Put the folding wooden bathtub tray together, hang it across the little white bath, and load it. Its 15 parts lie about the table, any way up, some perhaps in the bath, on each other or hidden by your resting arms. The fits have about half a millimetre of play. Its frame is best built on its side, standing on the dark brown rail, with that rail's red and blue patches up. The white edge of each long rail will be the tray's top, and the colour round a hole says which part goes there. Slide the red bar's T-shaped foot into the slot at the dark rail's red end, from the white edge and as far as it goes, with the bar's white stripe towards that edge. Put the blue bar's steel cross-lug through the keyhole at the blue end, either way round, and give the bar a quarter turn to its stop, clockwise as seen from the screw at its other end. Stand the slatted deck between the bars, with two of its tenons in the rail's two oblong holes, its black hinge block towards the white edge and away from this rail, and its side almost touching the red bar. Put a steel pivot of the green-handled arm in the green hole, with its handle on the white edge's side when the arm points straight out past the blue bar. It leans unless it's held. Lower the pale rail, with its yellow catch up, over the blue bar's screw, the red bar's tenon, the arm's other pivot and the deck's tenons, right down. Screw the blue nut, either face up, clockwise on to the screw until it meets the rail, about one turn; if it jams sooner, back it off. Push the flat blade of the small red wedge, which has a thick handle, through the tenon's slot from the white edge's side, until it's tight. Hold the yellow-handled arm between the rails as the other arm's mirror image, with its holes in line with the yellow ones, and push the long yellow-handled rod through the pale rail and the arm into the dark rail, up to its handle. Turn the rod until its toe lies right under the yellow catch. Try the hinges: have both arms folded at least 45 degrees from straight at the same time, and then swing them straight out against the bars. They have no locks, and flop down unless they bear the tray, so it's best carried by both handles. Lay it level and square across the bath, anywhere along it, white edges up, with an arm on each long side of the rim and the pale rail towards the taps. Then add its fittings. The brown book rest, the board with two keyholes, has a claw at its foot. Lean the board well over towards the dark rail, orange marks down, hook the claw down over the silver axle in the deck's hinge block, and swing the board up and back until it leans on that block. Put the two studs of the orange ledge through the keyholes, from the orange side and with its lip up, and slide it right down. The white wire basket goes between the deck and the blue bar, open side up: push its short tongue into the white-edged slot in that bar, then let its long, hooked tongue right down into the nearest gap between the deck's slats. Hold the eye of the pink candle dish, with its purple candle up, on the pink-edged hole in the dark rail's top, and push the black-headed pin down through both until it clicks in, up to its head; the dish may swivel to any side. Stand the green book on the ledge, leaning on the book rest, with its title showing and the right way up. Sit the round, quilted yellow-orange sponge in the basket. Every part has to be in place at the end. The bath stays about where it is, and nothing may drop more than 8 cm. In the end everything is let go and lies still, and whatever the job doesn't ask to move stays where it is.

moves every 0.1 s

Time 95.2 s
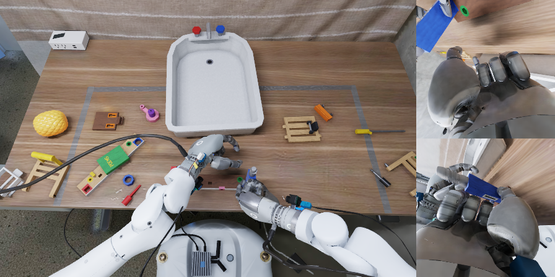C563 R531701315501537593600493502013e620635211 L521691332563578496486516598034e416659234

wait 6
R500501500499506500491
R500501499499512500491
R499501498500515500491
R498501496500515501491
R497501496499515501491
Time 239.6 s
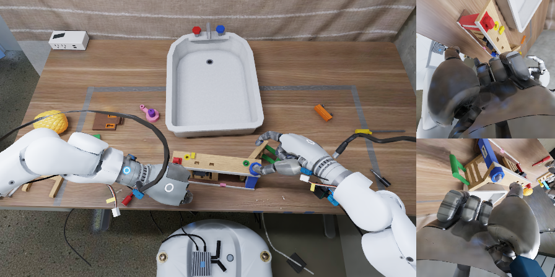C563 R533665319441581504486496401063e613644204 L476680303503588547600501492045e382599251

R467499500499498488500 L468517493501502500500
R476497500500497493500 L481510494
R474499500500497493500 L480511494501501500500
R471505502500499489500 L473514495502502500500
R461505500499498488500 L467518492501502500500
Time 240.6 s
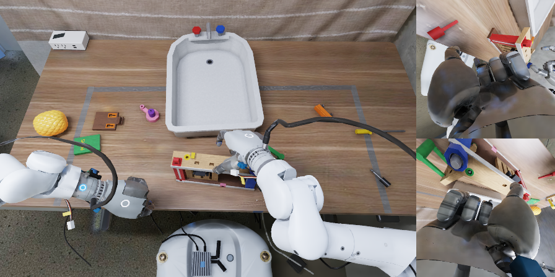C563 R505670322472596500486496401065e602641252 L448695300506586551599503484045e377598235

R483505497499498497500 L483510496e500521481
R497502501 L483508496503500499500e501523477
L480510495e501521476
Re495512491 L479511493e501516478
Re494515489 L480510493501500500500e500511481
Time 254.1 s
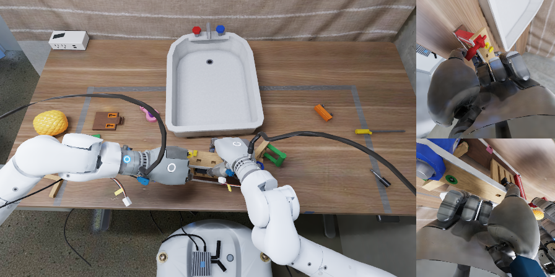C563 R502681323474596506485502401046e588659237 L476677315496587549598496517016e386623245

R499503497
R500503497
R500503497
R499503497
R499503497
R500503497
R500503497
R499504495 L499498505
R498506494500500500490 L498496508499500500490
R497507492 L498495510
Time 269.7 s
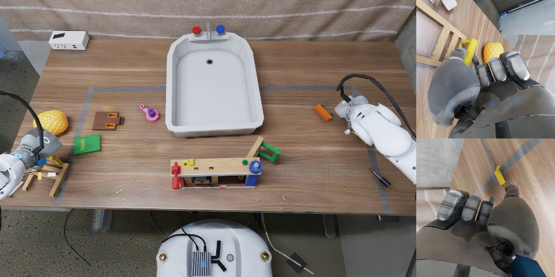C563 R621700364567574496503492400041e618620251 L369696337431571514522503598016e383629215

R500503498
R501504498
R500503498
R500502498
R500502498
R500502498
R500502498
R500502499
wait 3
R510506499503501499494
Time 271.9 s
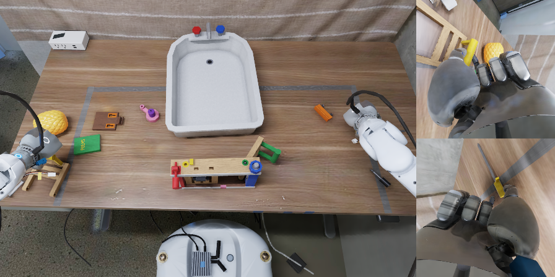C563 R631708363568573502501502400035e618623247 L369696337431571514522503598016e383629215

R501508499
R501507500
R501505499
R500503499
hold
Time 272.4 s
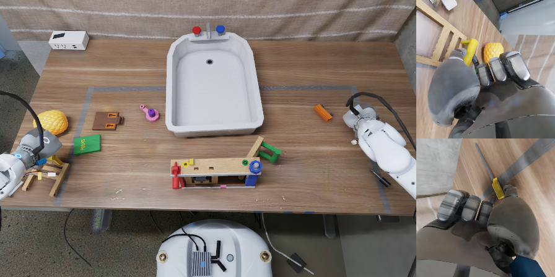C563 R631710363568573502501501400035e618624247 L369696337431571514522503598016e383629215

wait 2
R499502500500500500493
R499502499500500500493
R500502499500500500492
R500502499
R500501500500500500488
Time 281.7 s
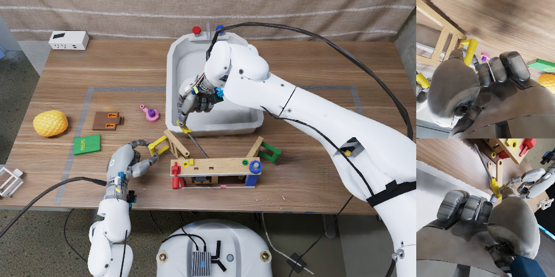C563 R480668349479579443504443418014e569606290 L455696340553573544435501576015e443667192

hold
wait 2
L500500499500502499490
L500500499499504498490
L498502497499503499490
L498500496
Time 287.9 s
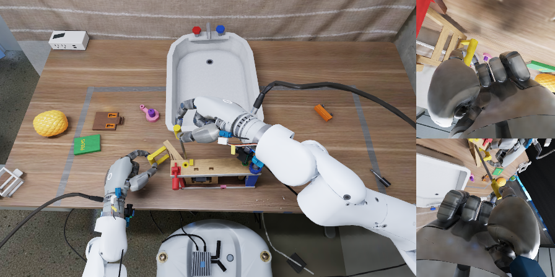C563 R483635324433574493507497400014e604634258 L455695331555569547437498578015e442664183

R500500491
R500500490501501502490
R501499491
R500500491501500501490
R500500494
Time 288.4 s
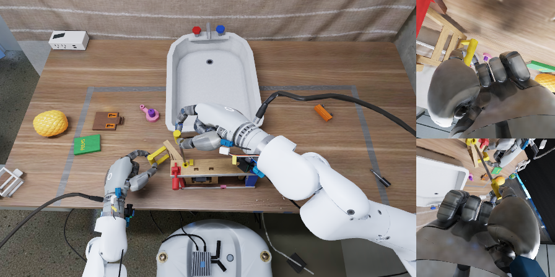C563 R483635321431573496506500400014e604636255 L455695331555569547437498578015e442664183

R500500497
hold
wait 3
R500502499501501501490
R501504499501502502490
R501507498
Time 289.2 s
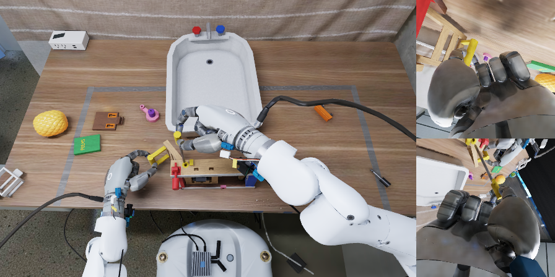C563 R483635320430572498504501400014e605637253 L455695331555569547437498578015e442664183

R501507499499502501490
R501504500
R499502499
R499500498
hold
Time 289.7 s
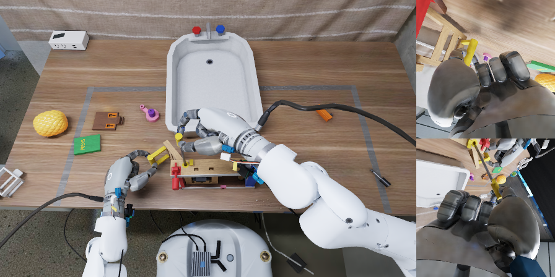C563 R484637320430571498503500400014e605639252 L455695331555569547437498578015e442664183

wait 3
R500500500
R500501500500502500490
R500504500
R498506497
R498507498
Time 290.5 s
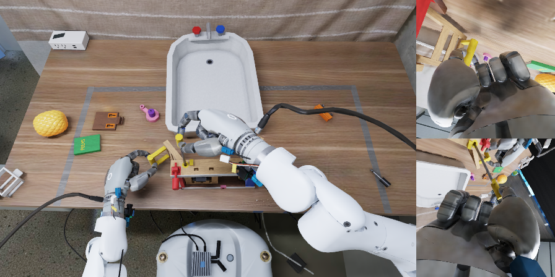C563 R484638320429571500501501400014e604640251 L455695331555569547437498578015e442664183

R499507499
R500508500
R501511500
R501513500
R502516501
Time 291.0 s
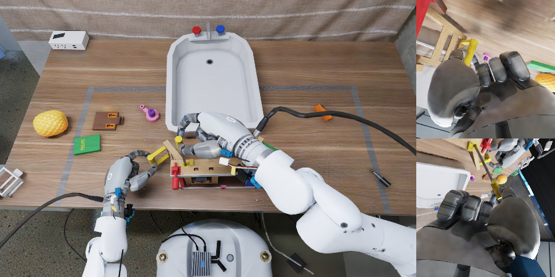C563 R483640320429571500501501400014e605640250 L455695331555569547437498578015e442664183

R501510500
R500508500
R500509500
R500508500
R501509500
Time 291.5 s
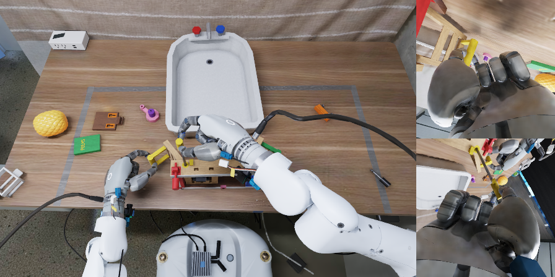C563 R483643320429571500501501400014e605641248 L455695331555569547437498578015e442664183

R500510500
R501509500
R501506500
R501503500
R501503500
R501503500
R500503500
R500503500
R500502500
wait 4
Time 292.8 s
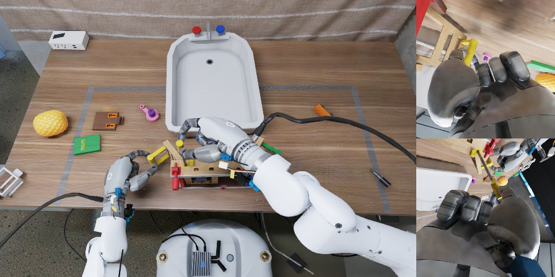C563 R483645320429571500501501400014e606641247 L455695331555569547437498578015e442664183

R500504500
R500507500
R500509500500501501490
R500509500
R500507499
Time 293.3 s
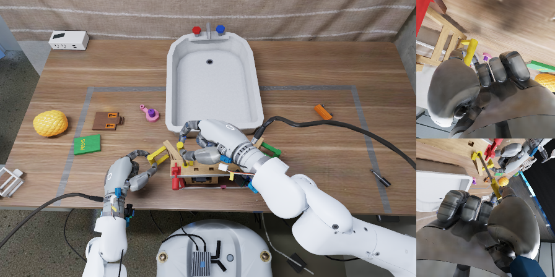C563 R483648320429570500500501400014e606642246 L455695331555569547437498578015e442664183

R500506499500501500490
R500507500
R499507499500501500490
R499507500
R499507500500502500490
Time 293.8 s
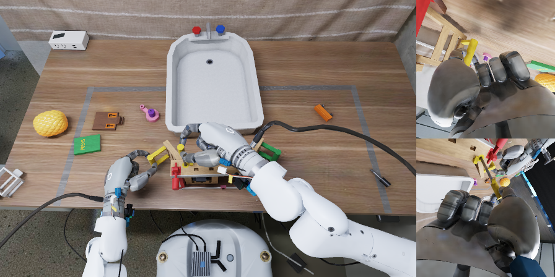C563 R483651320429571502498501400014e605643245 L455695331555569547437498578015e442664183

R500506500
R499506499
R499507499
R499507499500501500490
R500507499
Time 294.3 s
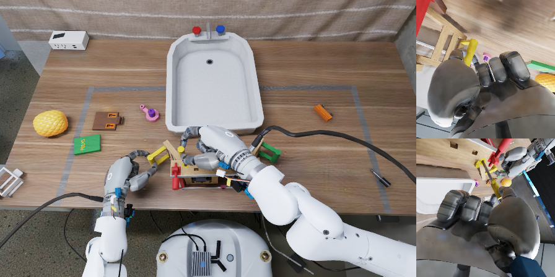C563 R483654320429571503496501400014e605644243 L455695331555569547437498578015e442664183

R500507500500502500490
R500507500
R499507499
R499508500
R499507500500501500490
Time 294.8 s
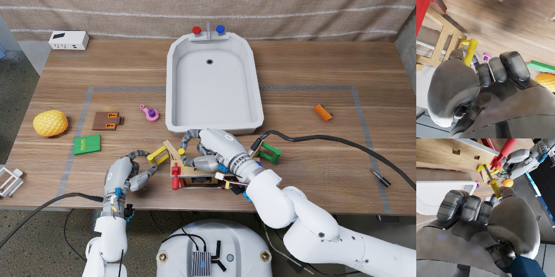C563 R483657320430571504495501400014e604645242 L455695331555569547437498578015e442664183

R500507500500502500490
R499507499
R499506499500501501490
R499507500500502501490
R499507500
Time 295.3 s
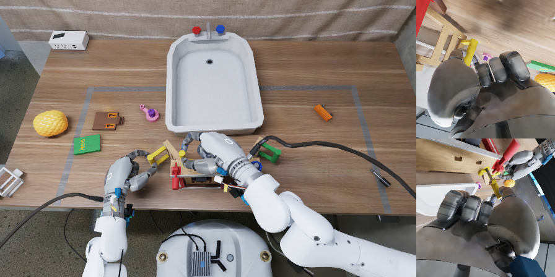C563 R483661321429571507492501400014e604647240 L455695331555569547437497578015e442664183

R499506499
R499506499500501500490
R499507500
R499507499500502500490
R499503499
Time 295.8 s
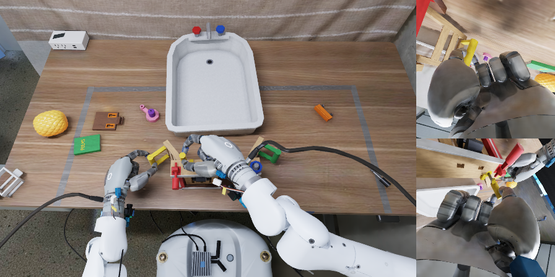C563 R483664321430571508489501401014e603648239 L455695331555569547437497578015e442664183

hold
hold
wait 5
R500501500499500501490
R501502501499500502490
R501503501499500503490
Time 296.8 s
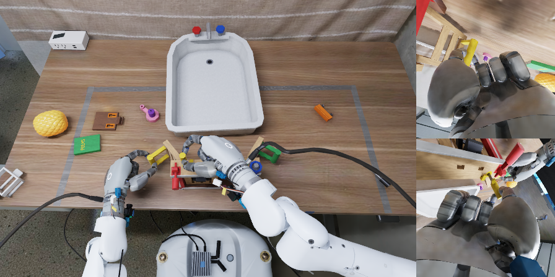C563 R483664321429570509489501401014e602649239 L455695331555569547437497578015e442664183

R502504501498501502490
R502506500499502501490
R501507500499503500490
R501508500499503500490
R500507500499503500490
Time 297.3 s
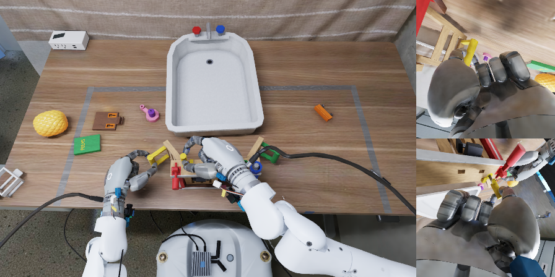C563 R483666321428568511485500401014e601651236 L455695331555569547437497578015e442664183

R500507500
R500507500500503500490
R500508500
R500509500
R500500500500500500490
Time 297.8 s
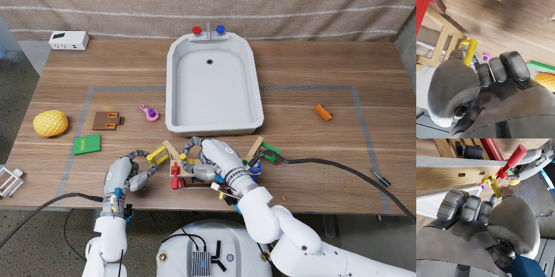C563 R483666321427567514482501402014e600652235 L455695331555569547437498578015e442664183

hold
hold
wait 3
R502501499
R502504499500496500490
R502506499500492500490
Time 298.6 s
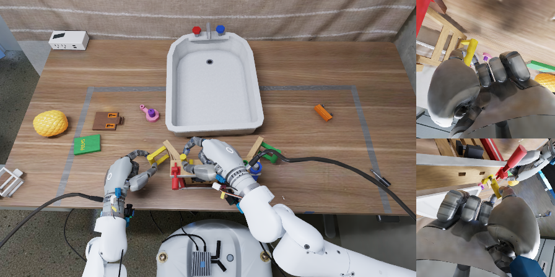C563 R483666321427567511486501401014e601651235 L455695331555569547437497578015e442664183

R502509500500491500490
R503511500499492499490
R503512500499500499490
R503514500498507499490
R501513498499510499490
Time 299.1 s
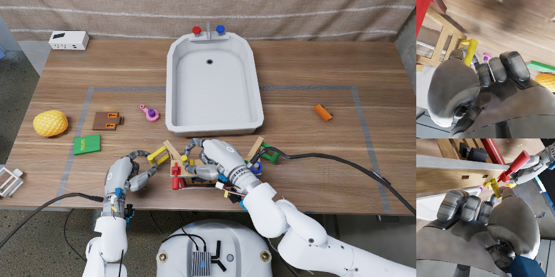C563 R483669321426567510487501401014e604650234 L455695331555569547437498578015e442664183

R500509498499510499490
R500509498499502500490
R500509498499494500490
R502509499499492499490
R502509499498494499490
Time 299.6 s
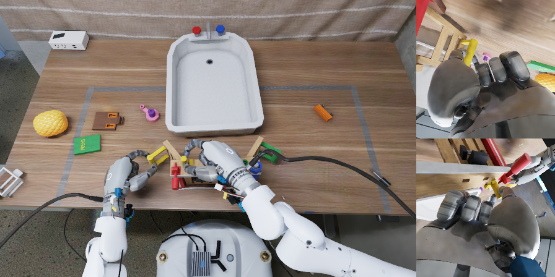C563 R483670321426567510489502401014e603650234 L455695331555569547437498578015e442664183

R502507499498497499490
R501506499
R501503499
R501503499
R501503499
R501504499
R501504499
R501503499
R501503499
R501503499
R501503499
R501503499
R501503499
R500503499
R500503500500493500490
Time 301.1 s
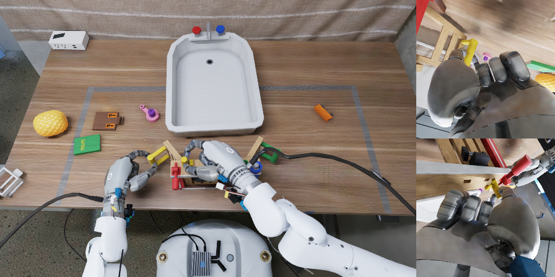C563 R483671321426567506492501400014e605648235 L455695331555569547437498578015e442664183

R501504500500486500490
R502504501499483500490
R502504501499482499490
R502504501500482499490
R502504501500483499490
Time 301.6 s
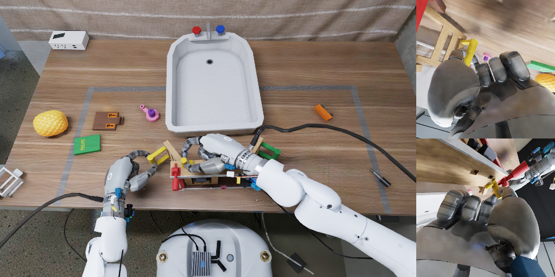C563 R483671320427566486520501402014e609642240 L455695331555569547437498578015e442664183

R501504502499483499490
R501504502499483499490
R501504503500483499490
R500504503500483500490
R500504503500483500490
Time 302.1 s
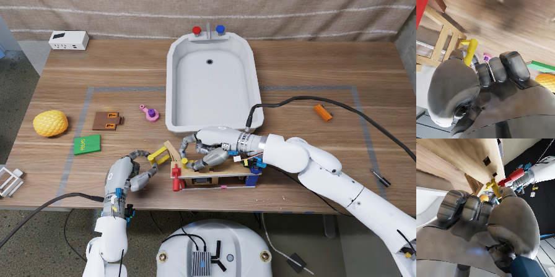C563 R484671320435566462551500414014e603640252 L456695331556569546438498578015e442664183

R500504503500483499490
R500504503500483499490
R499504503501482499490
R499504503501489499490
R499504503501497498490
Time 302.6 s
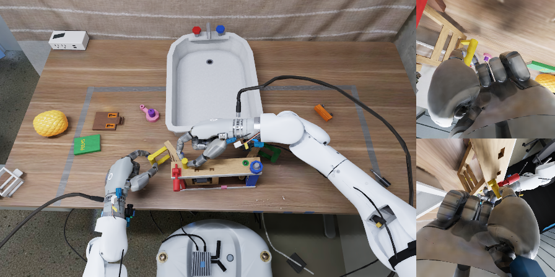C563 R484671320447566447571501430014e592638265 L456695331556569546438498578015e442664183

R500504502
R500504501
R500504501
R500504501
R500504501
R500504501
R500503501500500500514 L500500500500500500514
R500501500500500500505 L500500500500500500505
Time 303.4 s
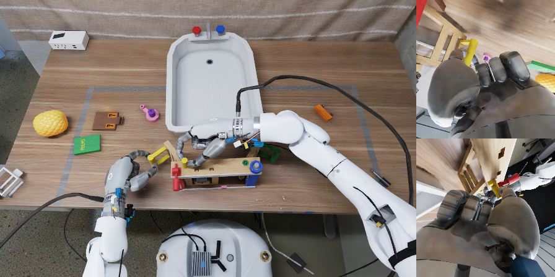C563 R484671321447566447571500429016e592638265 L455695331556569547437498578017e442664183

R500501500500500500518 L500500500500500500518
R499499500501500500514 L502501500500500500516
R499499500501500500508 L502501500500500500509
L502501500
R498499500 L503501499
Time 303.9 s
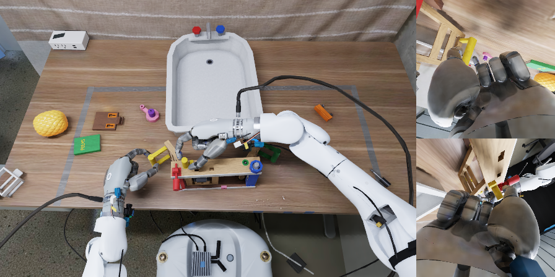C563 R484672321447566446571499429030e592638265 L455695331555569547437497578032e442664183

R498499501 L503501499
L502502499
R506489508 L494492493
R513480516 L487482486
R525479516506499500500 L486481485503503505500
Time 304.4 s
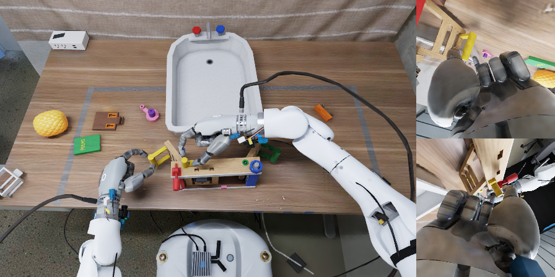C563 R487668322448566446572499430030e593636266 L452690329555569547438496578032e441663181

R533483510512499498500 L489485486505505511500
R527489505510499498500 L494492490504504510500
R526492497512498498500 L497495493504504510500
R529497491515497497500 L500497495505506511500
R528498491513498498500 L500499496505505510500
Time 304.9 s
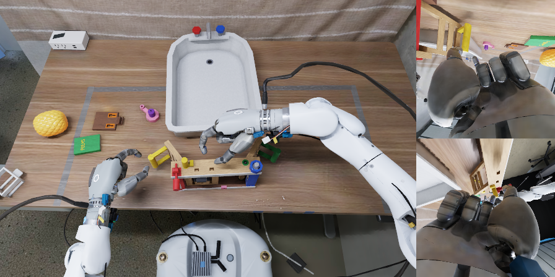C563 R501665322454578458574508433030e602631262 L450685326547572551446478581032e434661177

R527499490513498498500 L500502497504505511500
R531501488515497497500 L502502497505506512500
R526499491512497498500 L501501497504505510500
R526500491513497498500 L501502497504505511500
R529501489517496497500 L501501497506506513500
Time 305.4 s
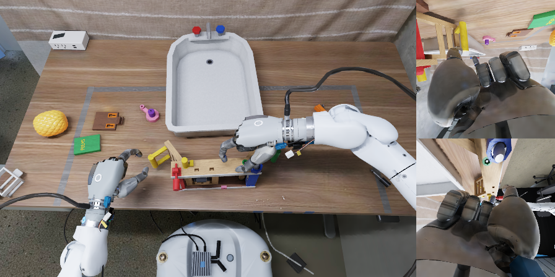C563 R516667316462589477579518441030e613627253 L450684325536575555460459582032e427659178

R523499492512498498500 L501502497504505509500
R523499492513498498500 L500503497504505510500
R528503490517496497500 L501501497507507514500
R532503489519495496500e517492473 L501501496508508516500
R531503490519496496500e515493471 L501503497507507516500
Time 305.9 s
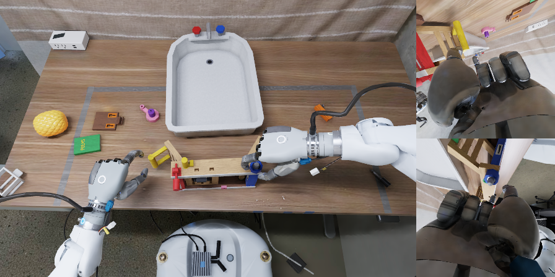C563 R530669312470595501584527453030e621621242 L451683324525574562481441578032e419657179

R528503491519496496500 L501503497507507516500
R527505491519495496500 L501502497507508516500
R524505491519495496500 L501502498507508516500
R522506491518496496500 L500502499508507516500
R520507492518495496500e503513465 L501502498508507516500
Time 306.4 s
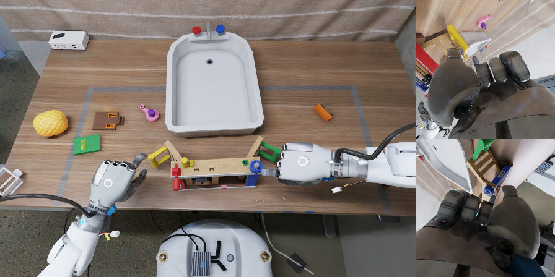C563 R544672309479592533590531470030e626617227 L451683323513569571510428568032e412654182

R519510492518495496500e498527465 L501503498507507516500
R514507495518496498500 L501503498507507515500
R513506496518496498500 L501503498508508515500
R510507497518496498500 L502504498508508516500
R509509498518496497500 L501505498508507516500
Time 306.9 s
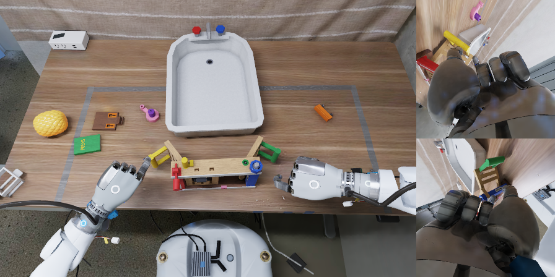C563 R553677310484578560595529487030e624627211 L452684322505559581539425553032e406651185

R507510498518495497500 L501505498507507516500
R506511499518495497500 L501505498507507516500
R504513500517496497505 L502504498508507515500
R503515501518496497505 L502506498508507515500
R500516503518495497500 L501507498507508516500
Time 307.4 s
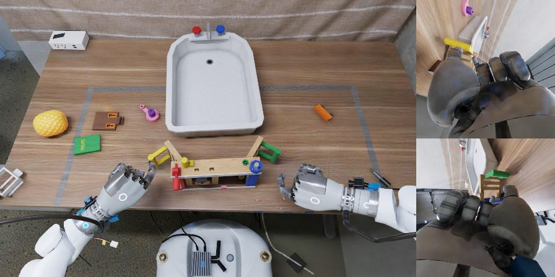C563 R557682313486554583598521504034e621631199 L452686321501546589565432535032e401648188

R498518502517495497500e498501489 L501506498507508516500
R498519505517496496500e499501495 L501506499508507516500
R498522506517495495500 L502507498508507516500
R495522508517495496500 L502507497508507515500
R493519511517496497500 L501507498508507515500
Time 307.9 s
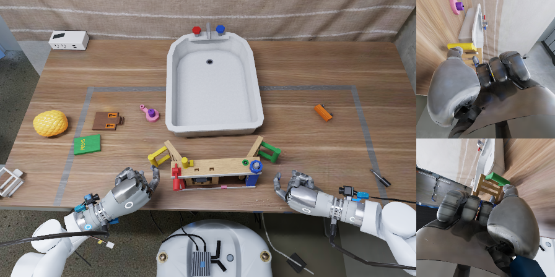C563 R556691318482526595598507516034e619635197 L453688321502531595585450515032e396645191

R493517512516496497500e493513511 L501508498507507514500e486488509
R494514511514496497500e495510514 L501507498506506512500e486488509
R496513509511497497500 L501508498504505511500
R497507505506499499500 L501506498501502506500
R499503503 L500505499504503508500
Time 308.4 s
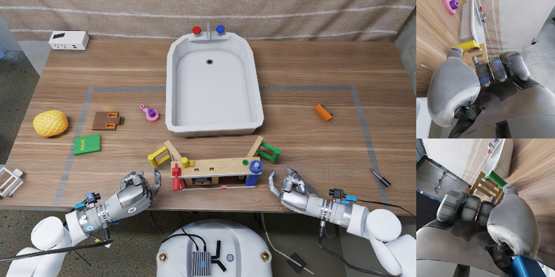C563 R554696322479509597598500521034e616640200 L453690320505523597593464504032e392642194

Re504495506 L502507498507506513500
Re506493506 L502509498507507515500
L501509498507507514500e489489510
L500506499505504509500e490490508
L500508498504504510500
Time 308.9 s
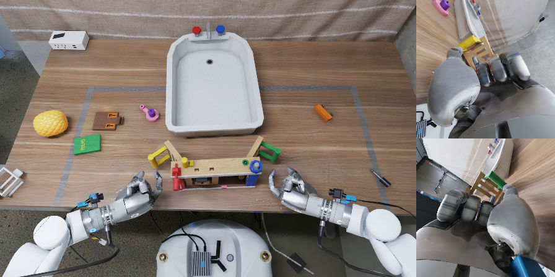C563 R554696322480508598598500520034e617639202 L453693320511511599599487490032e389638198

L501509497506506513500
L501505498505505510500
L501502500501502503500
Re503496503 L500502500
Re503496503
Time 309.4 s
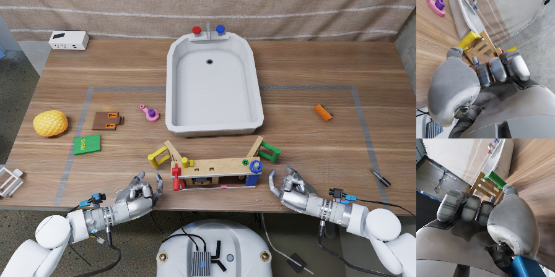C563 R554696322479508597598500521034e617638202 L454695319516507599599498485032e388637200

L499502499
hold
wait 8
R497499510500498500500 L501504508500499501500
R495500518499498501500 L501505516500498502500
R495498519500498501500 L502502517
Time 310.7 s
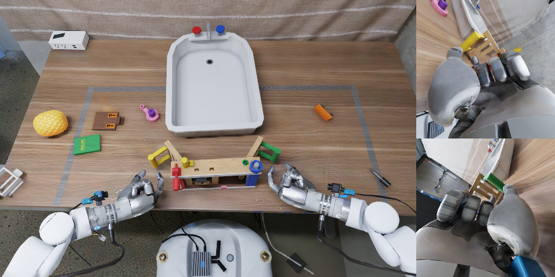C563 R554696326477509597597500523034e617639206 L454697322514508599599499486032e388638202

R495498516 L502500515
R496499514e499501516 L502501513
R496499512500499501500e501499515 L502500511
R497500509 L501499509
R497501507 L501500508
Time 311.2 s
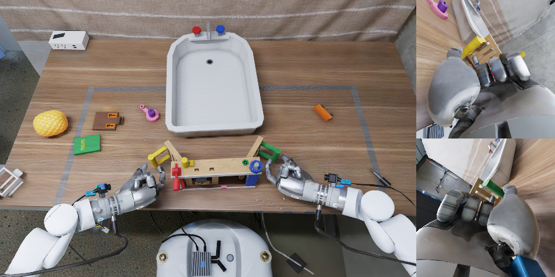C563 R552696332476508597597501524034e616640212 L455697327514508599599499486032e389641205

R497501507 L501500508501499501500
R497501507 L501499508
R497500507e501498510 L502499508
R497500505e503496508 L502498506
R498501502 L501499503
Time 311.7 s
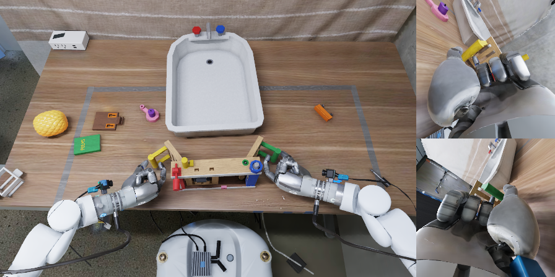C563 R551696335476508597597501524034e616640216 L455698330513508599599500487032e390642207

hold
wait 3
R501499499 L500500501
L501500501
hold
hold
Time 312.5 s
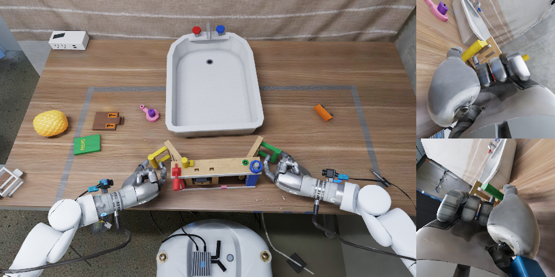C563 R552696335476508597597501524034e616640216 L455698330513507599599500487032e391642207

hold
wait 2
R500500500500500500465 L500499500500500500467
R500500500500500500465 L500499500500500500467
R500500500500500500486 L500499500500500500488
R500500500500500500486 L500499500500500500487
